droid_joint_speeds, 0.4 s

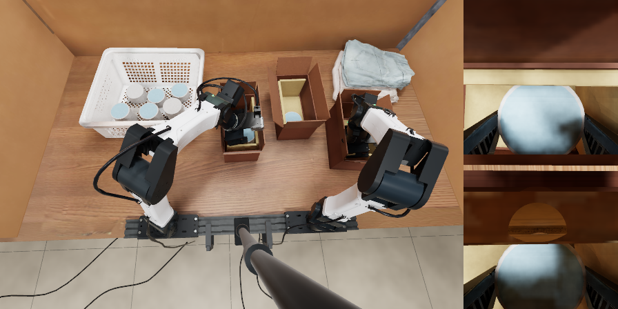R joints -22 97 56 -43 22 72, 252 -420 50, -6 -39 -92, -99 10 2, 72. L joints -32 105 73 -40 21 54, 305 -19 86, 5 -46 -89, -100 -1 -5, 72. Camera -27 33 790, 34 -1 -94, -3 -100 0

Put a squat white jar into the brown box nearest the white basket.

[-0.01, 0.00, 0.01, 0.00, -0.01, -0.03, 0.66, 0.01, -0.12, 0.08, -0.03, 0.07, 0.03, 0.66]
